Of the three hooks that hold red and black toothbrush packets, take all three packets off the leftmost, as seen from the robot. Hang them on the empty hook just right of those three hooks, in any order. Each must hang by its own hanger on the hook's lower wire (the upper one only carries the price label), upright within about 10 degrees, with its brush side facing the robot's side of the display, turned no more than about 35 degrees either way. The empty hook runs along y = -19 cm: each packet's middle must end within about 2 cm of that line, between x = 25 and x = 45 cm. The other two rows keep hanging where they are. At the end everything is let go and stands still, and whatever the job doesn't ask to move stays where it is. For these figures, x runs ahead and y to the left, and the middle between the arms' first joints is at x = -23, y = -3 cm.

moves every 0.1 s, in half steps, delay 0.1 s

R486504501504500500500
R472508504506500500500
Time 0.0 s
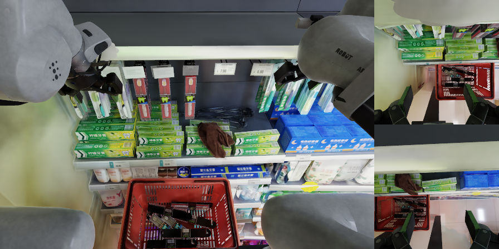C543 R576589382497587549600501505087e572548231 L441595374497589546600500506088e431547225

R444516506512500501500
R420522507518502503500
R420520503518502503500
R416520497520502505500
R414518496522504505500
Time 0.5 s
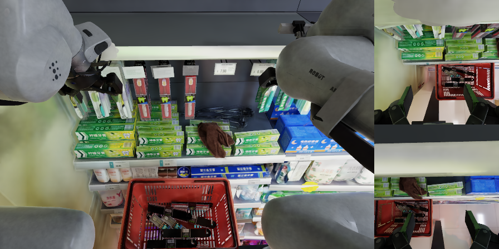C543 R566593385497584554600499507087e573549231 L441595374497589546600500506088e431547225

R410520496524504504500
R433514492520504505500
R433516492520504505500
R430514494520502507500
R418516499524502506500
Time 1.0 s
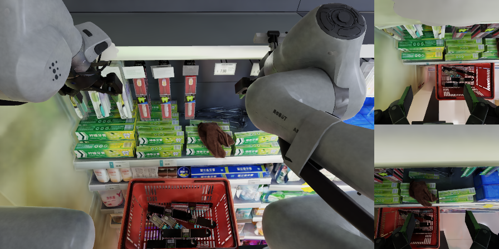C543 R552597386497578562600498506087e573551229 L441595374497589546600500506088e431547225

R436512496518502505500
R434516498518504505500
R430516500518504505500
R418520505522504505500
R438518504516504505500e393532481
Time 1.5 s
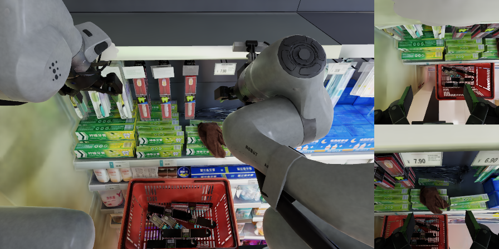C543 R537601386496570571600499506087e572552228 L441595374497589546600500506088e431547225

R445520512518504501500e391528487
R453516519522504497500
R441512522526504496500
R451510515518502499500
R439518514516502503500
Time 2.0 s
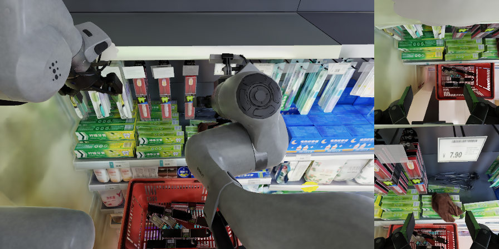C543 R523605387496561579600499506087e557555227 L441595374497589546600500506088e431547225

R433520516518504505500
R419522519522504507500
R437518520518504505500
R433516522518504505491
R429514525520504507491
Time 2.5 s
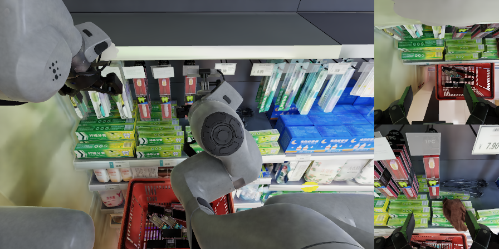C543 R511609387495551586600498507087e550554229 L441595374497589546600500506088e431547225

R415516523526504506492
R435512520520504507500e406550510
R435512522522506505495
R433504524528504504494
R421500525534504500495
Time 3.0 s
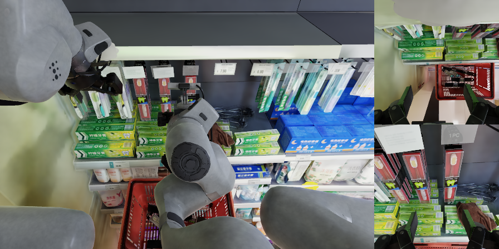C543 R496616389494540591600500507076e533560232 L441595374497589546600500506088e431547225

R443494524530506500500
R443494524534506500495
R439492524538506502494
R425496525540506503495
R443494524534506502500
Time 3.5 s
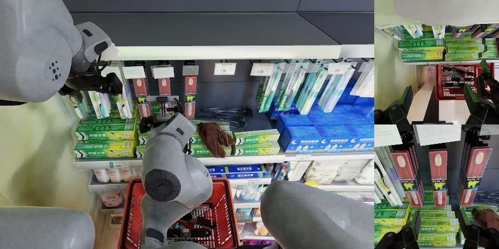C543 R482620390492528596600500508068e521579231 L441595374497589546600500506088e431547225

R442494534536508502495
R444490538538508502495
R442492540536506502495
R448490537534504502500e490670529
R465486542528504502500e482624537
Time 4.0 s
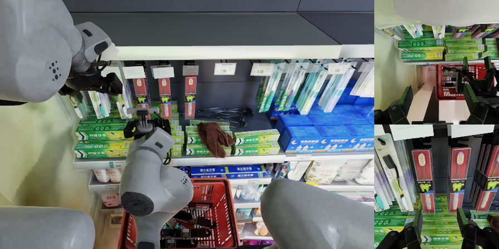C543 R470623392494513599600499506063e517607229 L441595374497589546600500506088e431547225

R479482545522504503500
R489482545516504501500
R491482541512502501500
R490484535510502501500
R490482531510500501500
